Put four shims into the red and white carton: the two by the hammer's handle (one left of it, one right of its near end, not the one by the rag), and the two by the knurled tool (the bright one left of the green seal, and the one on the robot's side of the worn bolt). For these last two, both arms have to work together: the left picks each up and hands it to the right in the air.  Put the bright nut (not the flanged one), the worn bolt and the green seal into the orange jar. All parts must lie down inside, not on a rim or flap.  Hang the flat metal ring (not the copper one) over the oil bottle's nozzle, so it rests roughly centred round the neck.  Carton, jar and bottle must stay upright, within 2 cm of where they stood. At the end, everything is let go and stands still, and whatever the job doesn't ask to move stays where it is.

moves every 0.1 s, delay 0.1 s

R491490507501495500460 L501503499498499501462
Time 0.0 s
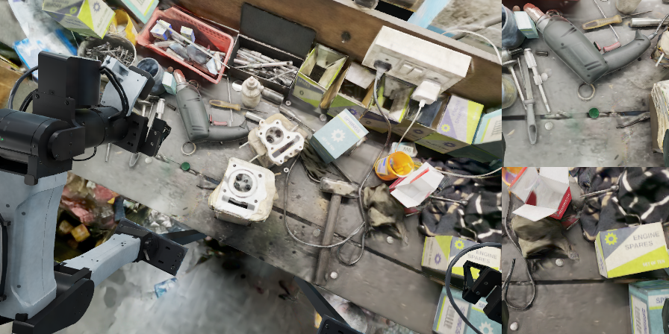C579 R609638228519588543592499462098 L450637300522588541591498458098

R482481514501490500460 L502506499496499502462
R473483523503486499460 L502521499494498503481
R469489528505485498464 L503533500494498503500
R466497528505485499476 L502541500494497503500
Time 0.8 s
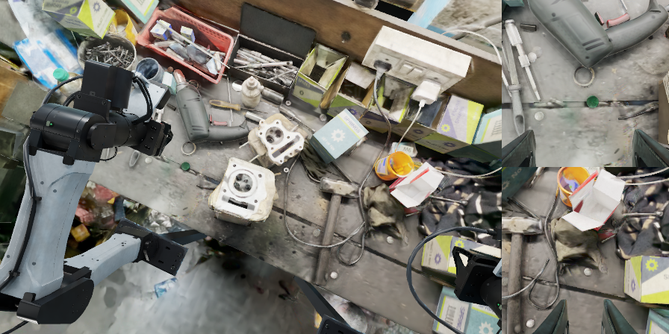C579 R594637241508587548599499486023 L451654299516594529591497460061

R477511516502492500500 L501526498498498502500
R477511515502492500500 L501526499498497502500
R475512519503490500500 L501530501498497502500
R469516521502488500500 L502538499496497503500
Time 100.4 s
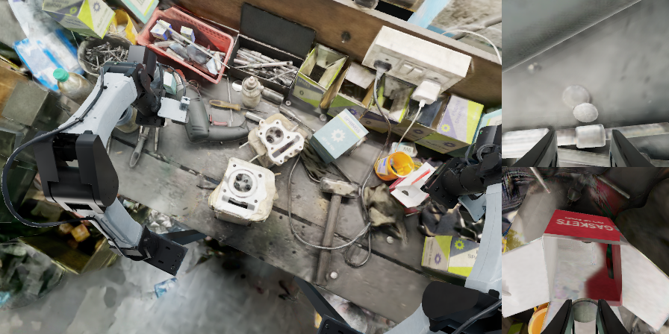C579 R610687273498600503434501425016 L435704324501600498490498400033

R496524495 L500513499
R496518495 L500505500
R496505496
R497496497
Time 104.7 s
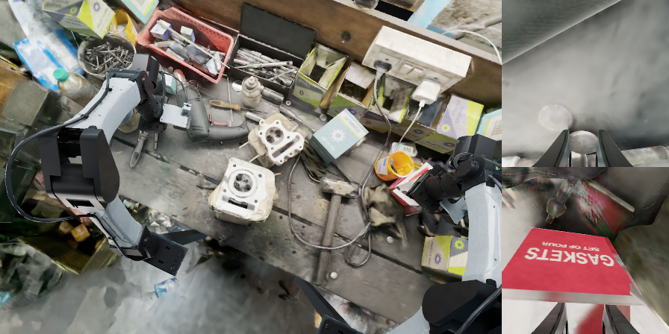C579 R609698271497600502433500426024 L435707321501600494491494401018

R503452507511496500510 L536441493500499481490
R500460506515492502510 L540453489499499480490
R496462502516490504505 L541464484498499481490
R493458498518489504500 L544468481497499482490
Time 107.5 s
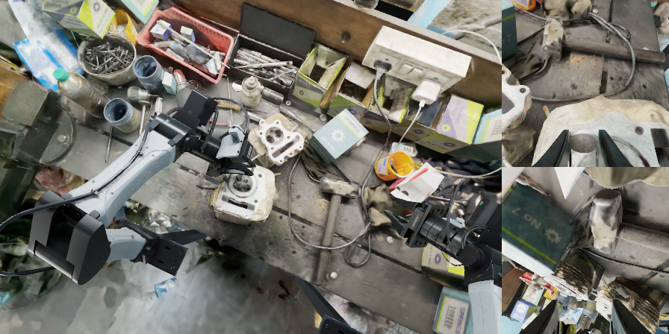C579 R580674262454570554471546416034 L503672279582545466475475406018

R481478495517490504500 L529480471486499488490
R477479494519489505500 L534481465484500487490
R482478495516491504500 L521485469482500494490
R481478494516490504500 L520489470479500497490
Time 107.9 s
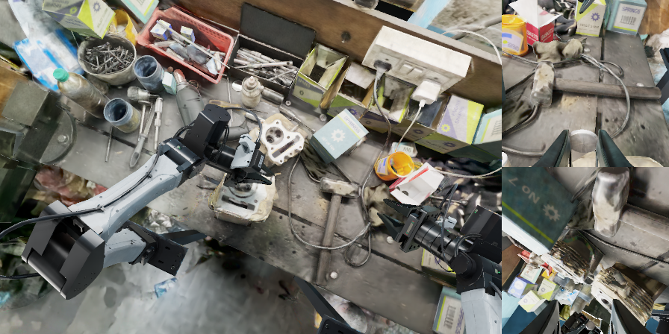C579 R576673261448562558475554420034 L513668273589529465471478407018

R479478495518489504500 L527487473483500493490
R475479493519488505500 L533487468483501492490
R479479494516490504500 L523499475480500500490
R476479493517489505500 L525506481479498501490
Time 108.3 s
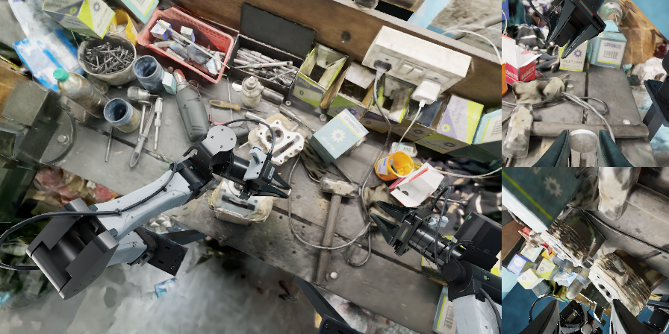C579 R571672260441553561478562425034 L522663265591512460463477410018

R473478494519487505500 L532502484483497496490
R472479492518487505500 L532503484484497497490
R469479492520485507500 L521507491485496503490
R466479491523484508500 L511503500489496504490
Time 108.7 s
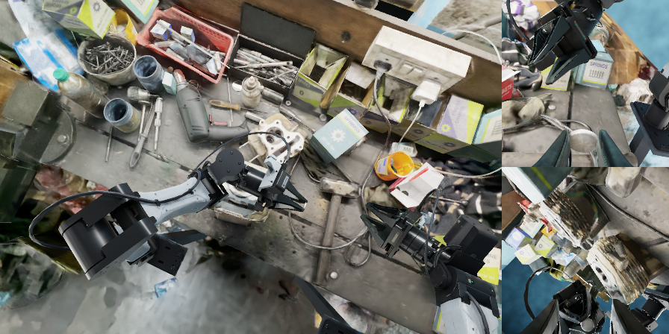C579 R564671260433542561482571432034 L531663258590501457459470414018

R461480490523482509500 L506499502494496502490
R460480488521482511500 L505498501497497501490
R460480488520482512500 L505498501498497501490
R461483488517482512500 L505498500
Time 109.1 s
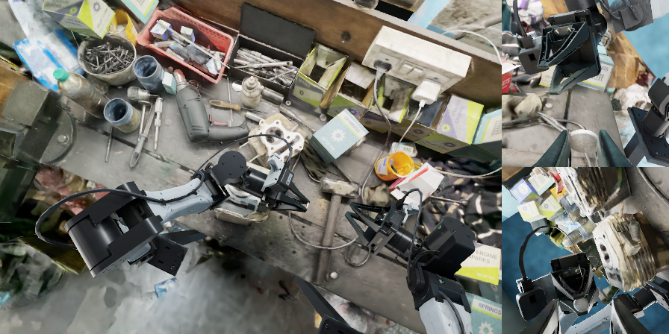C579 R554668260423522559489587452034 L532664258591500459462464415018

R461490490513481513500 L504498500
R463497493508481513500 L502498500
R475502492498486511500 L501498500
R480503495491491508500 L501498500
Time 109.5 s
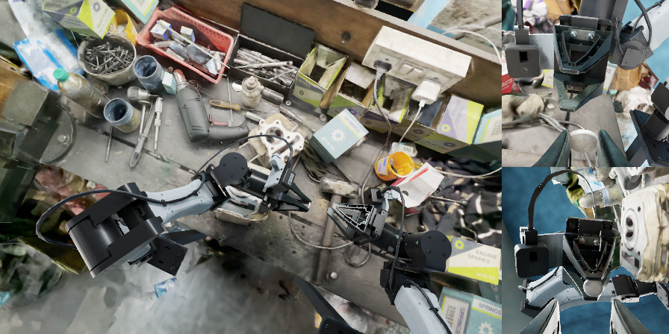C579 R542664260412501548489597477034 L533664259592501461464463414018

R482498499494494505500 L500497499
R482494502499495502500 L500497499
R485495504500497501500 L500497499
R492491506 L500497500
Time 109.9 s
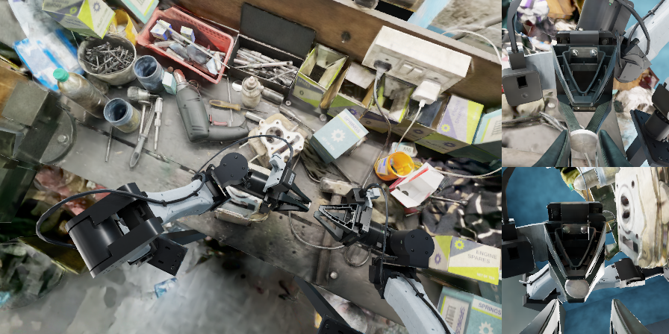C579 R535666258409500541485594468034 L533664258592501461464462415018

R497490506504500500500 L500497500
R500489507505501500500 L500497500
R500489506505501500500 L500497500
R500489505504500500500 L500497500
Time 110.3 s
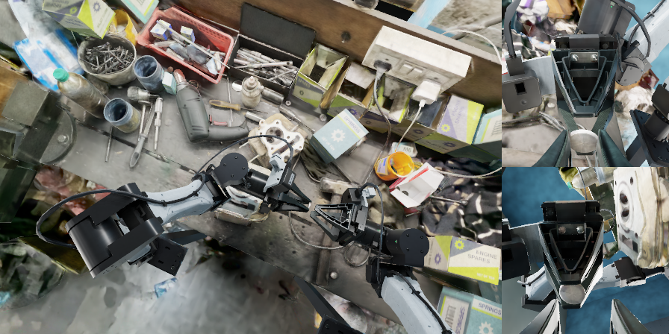C579 R534666258409499540485593467034 L533664258592501461464462415018

R500489505504500500500 L500497500
R500489504504500499500 L500497500
R497492504503500499500 L500497500
R494494503 L500498500
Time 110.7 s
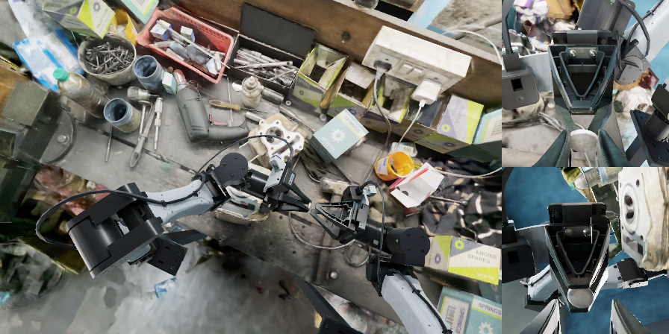C579 R534665260409499541485593468034 L533664258592501461464462415018

R493494503504500499500
R495495503503501499500
R495496504503501499500
R494496505503501499500
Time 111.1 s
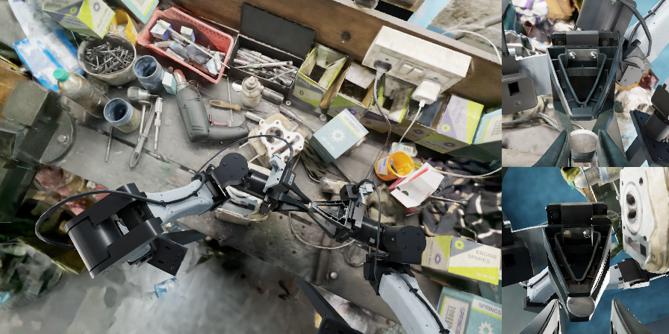C579 R531665260408499540485594468034 L533664258592501461464463414018

R496497504
R498498503
R500499502
hold
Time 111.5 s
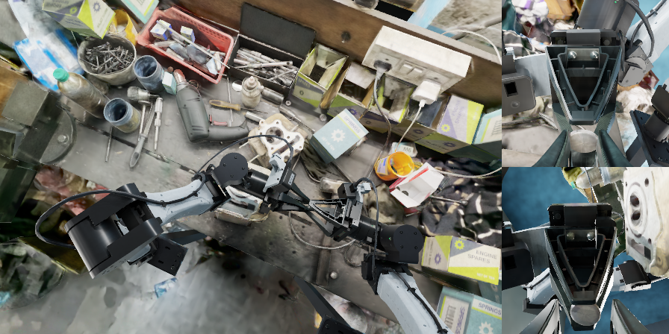C579 R530664261409499541485594469034 L533664258592501461464463414018

hold
hold
hold
hold
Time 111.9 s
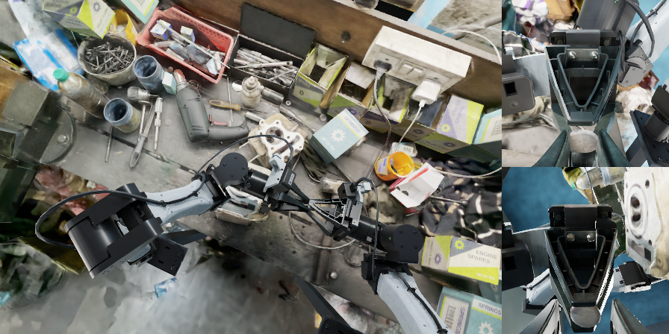C579 R530664261409499541485594470034 L533664258592501461464463414018

hold
hold
R500500500500500500475
R500499500500500500475
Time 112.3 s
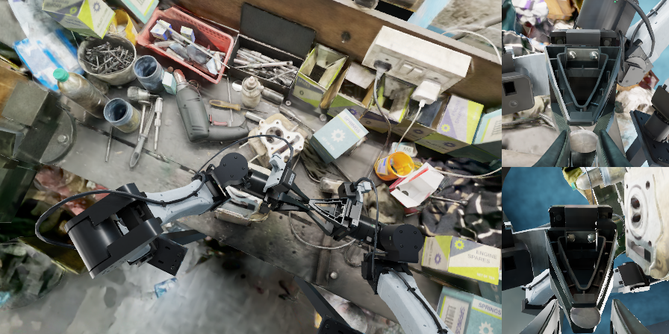C579 R530664261409499541486594470027 L533664258592501461464463414018

R500499500500500501489
R500499499500500501491
R500500499499500501491
R500502499497499501491
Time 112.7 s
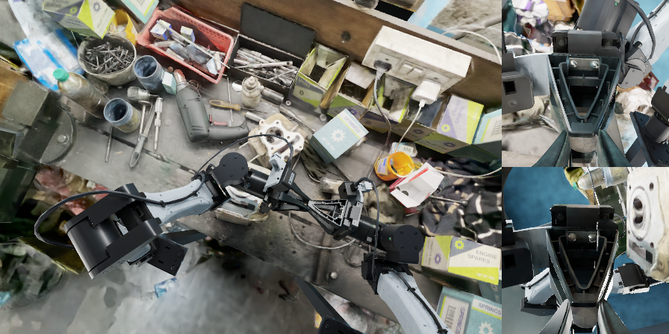C579 R530663262409498541486595473018 L533663259592500461464462414018

R500502499 L500502500
hold
hold
hold
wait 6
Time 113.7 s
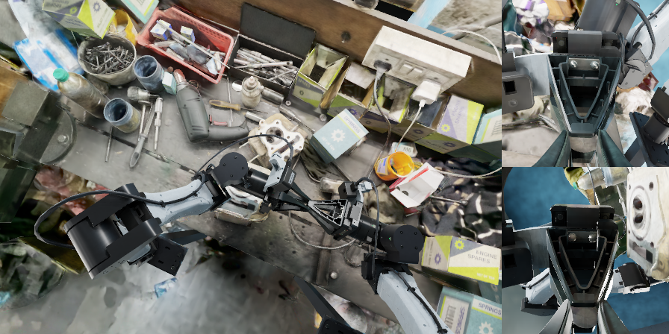C579 R530663262409498541486595472018 L533663259592500461464462415018

hold
L500501500501501499518
L500501500501501499518
R500501500501500499493 L500501499500501500512
R500498500505501498493 L500502500497500502500
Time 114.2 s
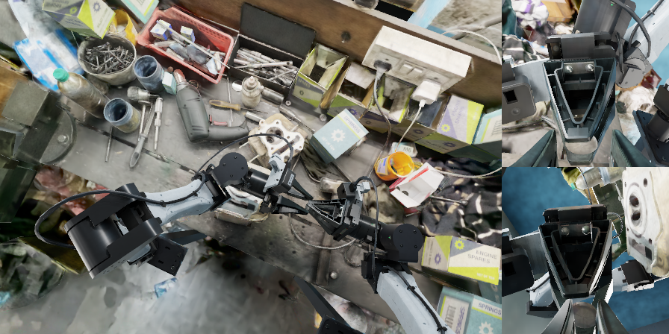C579 R530664262409499541483592466016 L533663259592500461464466413034

R500497500507501498493 L500501500496500502500
R500497500507501498490 L500501500496500502500
R511498495504502497490 L492501503496500502500
R521499491500503497490 L484501506497500501500
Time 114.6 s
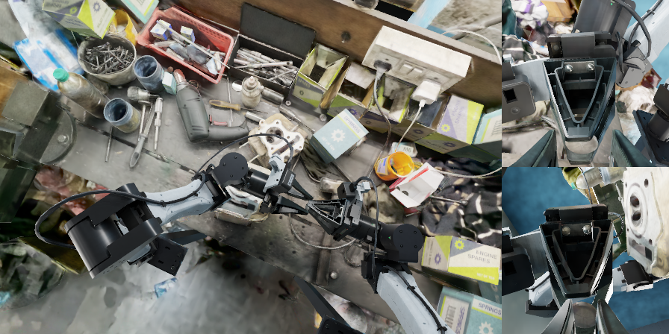C579 R530664262409499541484593467016 L533663259592500461463466414034

R530497489495507495490 L472501510
R532495487492510493490 L461501514
R532492489493511491490 L460498512
R533489495496512489490 L463494507
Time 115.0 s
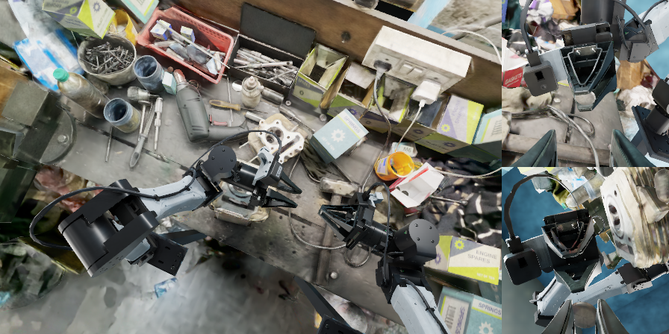C579 R539667258412511547483585449016 L526665264593501462465463414034

R536486504498513487490 L475495500
R537487508497514486490 L485496496
R538489510496514486490 L491497494
R538491511494514486490 L493497496
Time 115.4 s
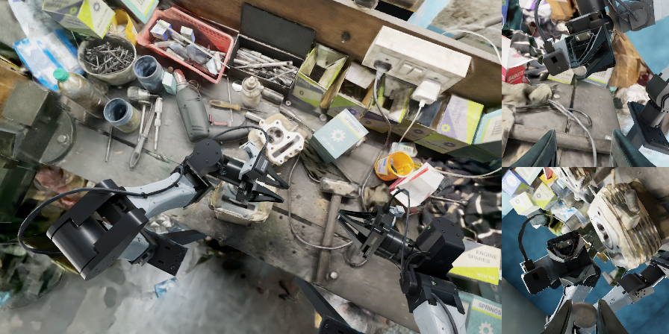C579 R549667257420526554482575437016 L520664265592500461463463415034

R539492511492514486490 L493497497
R539494511490514486490 L494497498
R540497512488514487490 L495497499
R540502513486515488490 L497499500
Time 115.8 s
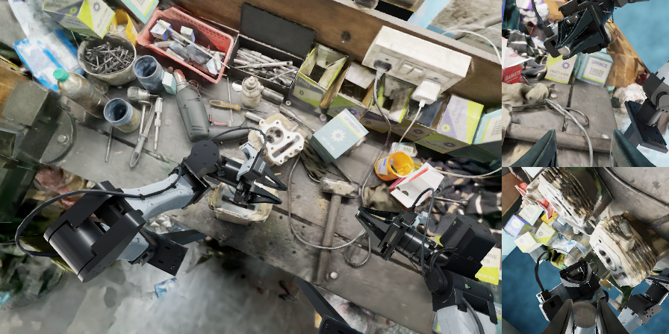C579 R560665259432543559480567429016 L518663265592500460463463415034

R541505513485515488490
R541506512483515488490
R542506512482516489490
R542507512482517489490
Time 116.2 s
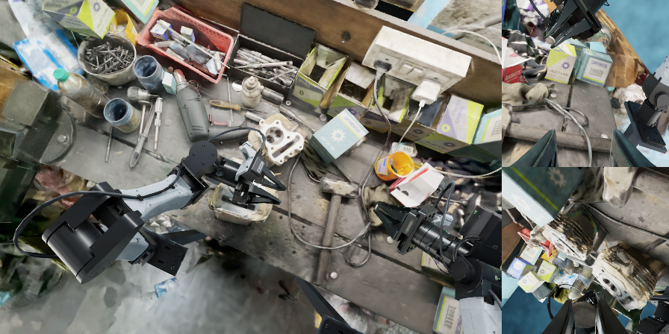C579 R571666262445560558477555420016 L518663264592500460463463415034

R542508511481518489490
R542508510481518490490
R542510511480519490490
R543511510480519490490
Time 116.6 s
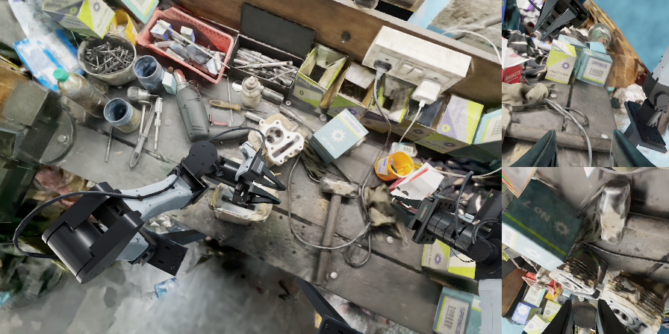C579 R582668265459575551470541414016 L518663264592500460463463415034

R542512510480519490490
R542513509480519490490
R541515509480519489490
R541517508479520489490
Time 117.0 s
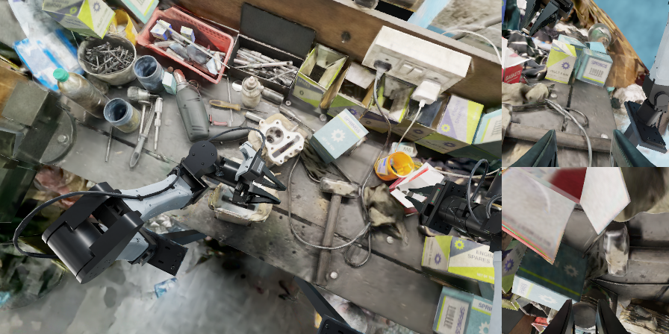C579 R593672269472588539460526412016 L518663264592500461463463415034

R539520508479520489490
R536523508480520489490
R531527505480520489490
R527530503479519489490
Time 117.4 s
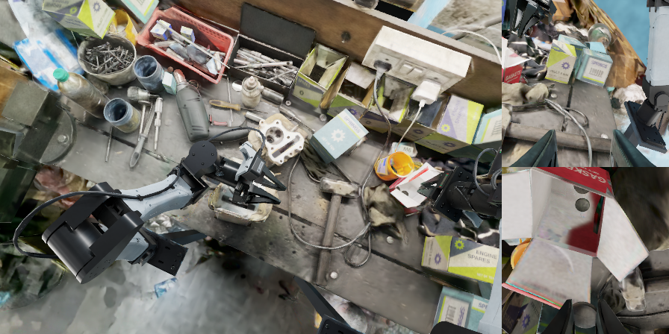C579 R604678272485596523447512416016 L518663264592499461463463415034

R518535502482517490490
R512537502486514490490
R508527498490511492490
R506524498493507494490
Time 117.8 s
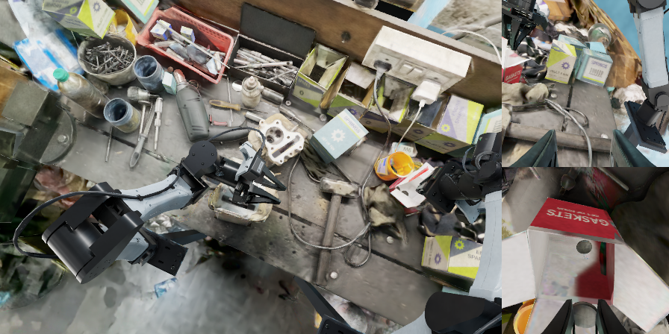C579 R608688272493599508437502422016 L518663264592499461463463415034

R504526497495505496490
R502530495495504498490
R500528492494503499490
R499520493495503499490
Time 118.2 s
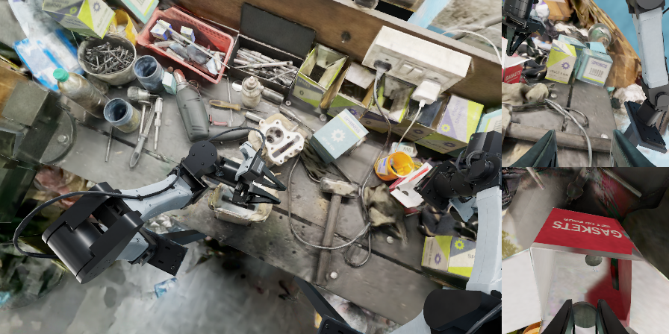C579 R610693273497600507435504424016 L518663264592499461463463415034

R500515494495502499490
R500512494495502499490
R500512494495502499490
R500511495496502499490
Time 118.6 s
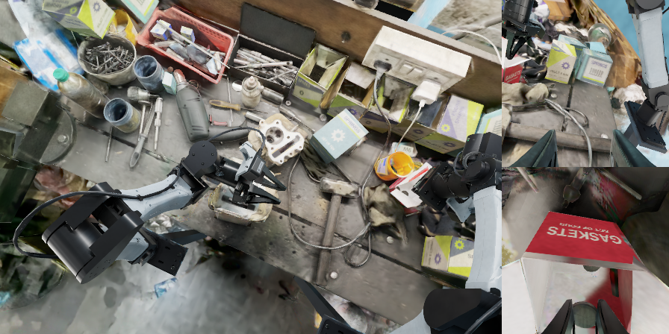C579 R609694273497600507435503424016 L518663264592499461463463415034

R500511495496502499490
R500514495496502499490
R500514497497502499490
R500513498
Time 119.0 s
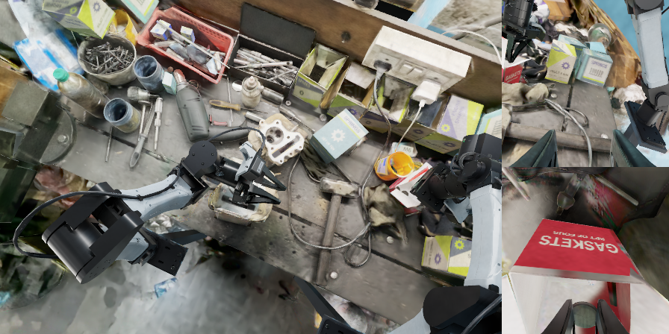C579 R609697272497600504434501425016 L518663264592499461463463415034

R500510499
R500510499
R500510499
R499509499
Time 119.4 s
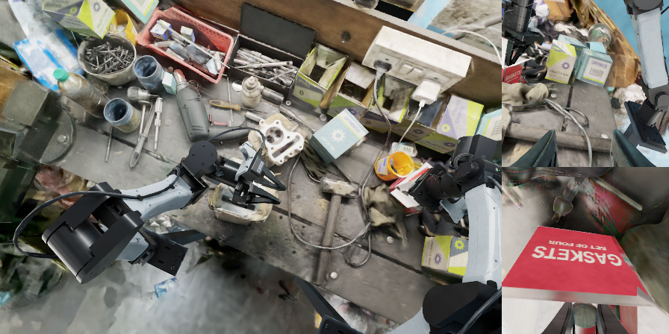C579 R610700272498600503433501426016 L518663264592499461463463415034

R499506499
R499503500
hold
hold
